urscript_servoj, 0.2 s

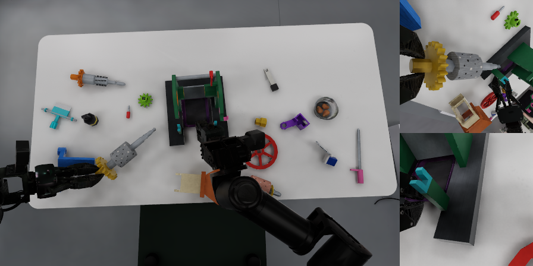R joints -18 -18 52 -107 -122 -44 -59, 446 2 21, 45 30 -84, -87 -5 -48, 3. L joints 19 63 1 -95 46 30 -64, 306 305 56, 13 -83 -54, -66 -48 58, 23. Camera 284 -8 867, 17 1 -99, -3 -100 -1
servoj([-0.3101, -0.3159, 0.9148, -1.8655, -2.1256, -0.7753, -1.0346]) # right
rq_move(247) # right
servoj([0.3230, 1.0936, 0.0185, -1.6571, 0.8053, 0.5200, -1.1235]) # left
rq_move(194) # left

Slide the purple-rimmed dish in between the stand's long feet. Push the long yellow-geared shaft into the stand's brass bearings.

servoj([-0.3135, -0.3171, 0.9161, -1.8626, -2.1240, -0.7775, -1.0322]) # right
rq_move(255) # right
rq_move(233) # left
